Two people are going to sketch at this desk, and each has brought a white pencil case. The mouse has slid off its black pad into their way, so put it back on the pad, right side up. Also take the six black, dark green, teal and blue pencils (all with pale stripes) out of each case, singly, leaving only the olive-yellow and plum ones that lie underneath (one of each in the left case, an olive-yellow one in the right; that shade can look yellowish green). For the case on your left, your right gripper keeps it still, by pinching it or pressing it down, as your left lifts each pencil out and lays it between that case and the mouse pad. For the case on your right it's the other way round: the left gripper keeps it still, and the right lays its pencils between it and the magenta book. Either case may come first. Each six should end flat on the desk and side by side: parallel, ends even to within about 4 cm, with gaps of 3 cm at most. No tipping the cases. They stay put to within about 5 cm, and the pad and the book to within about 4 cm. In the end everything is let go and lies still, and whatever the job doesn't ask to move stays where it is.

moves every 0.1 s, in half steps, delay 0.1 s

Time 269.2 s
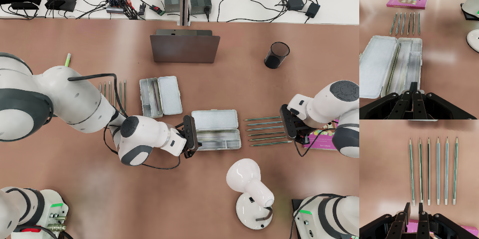C567 R617719328503600501490499600019e696598261 L524723318568573506510500400000e414600305

R501444543497496510500e539546497 L425424480500496509500
R502460532496496509500 L438446480500496509500
R503472521496496509500 L454466481499496506500
R499478515494496508500 L466478483499496506500
R498482513495496506500 L475482483497496505500
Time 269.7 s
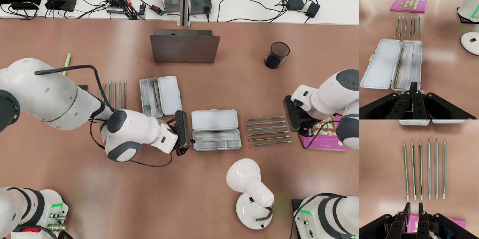C567 R617713333503600502491498600019e698600259 L516714318567574507509501400000e405590301

R499484511495494506500 L479482485498496504500
R500484513495494506500 L479480487
R498484513496496507500 L482478491
R496490509497498505500 L485476499
R496496503 L491478504
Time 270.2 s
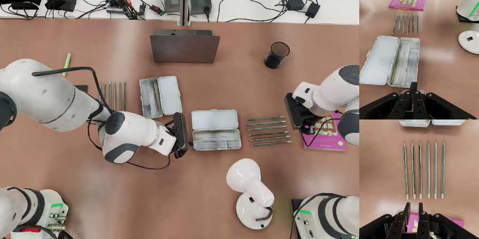C567 R618711334502600501489500599019e700602260 L514714315566575506510498401000e404589300

R496502498 L496482507
R499504497 L500492504
R503504499
R504502500 L504504500
R504502500 L507506499
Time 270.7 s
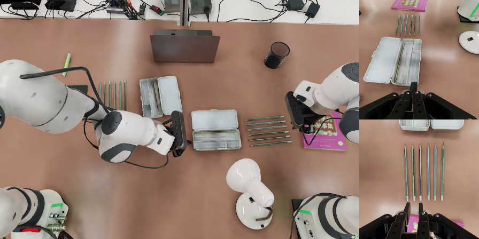C567 R617711334499600499489500599019e702604260 L513711316565576508511501401000e403586296

R504502500 L507506499
R504502500 L506506501
R504502500 L506506501
R504502500 L506506501
R504502500 L507506499
R504502500 L506506501
R504502500 L506504501
R504502500 L508502502
L507498504
L507498504
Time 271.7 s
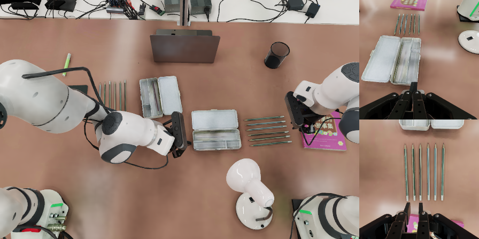C567 R617711334500600499489501599019e701604260 L513712315565576507511500401000e403587297

L505498503
hold
hold
hold
hold
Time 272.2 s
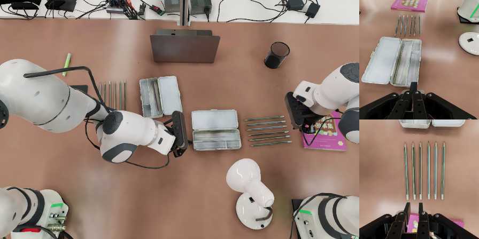C567 R618711334501600499488501599019e701603260 L514712316566575507512499401000e403587298

hold
hold
hold
hold
hold
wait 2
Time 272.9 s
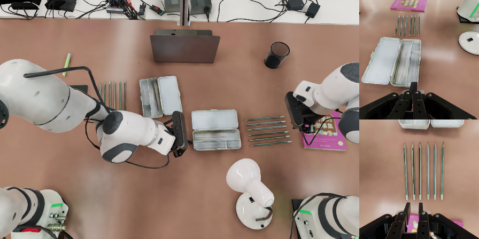C567 R617711334500600500488500599019e701603260 L514712316566575507511500401000e403587298

hold
hold
hold
hold
hold
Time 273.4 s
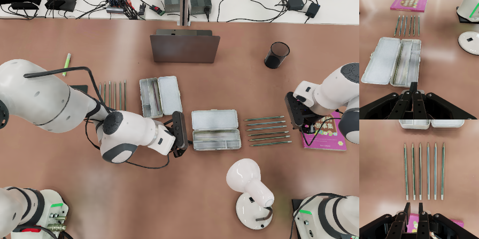C567 R617711334500600500488500599019e701603260 L514712315565575507511500401000e403587298

done
